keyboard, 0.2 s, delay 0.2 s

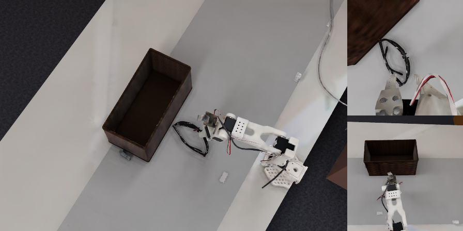R 94 1348 346, -21 97 10, 93 17 34, 30. Camera 1437, 0 96 28, 100 0 0

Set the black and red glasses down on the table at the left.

> a4 f10 w1 x1
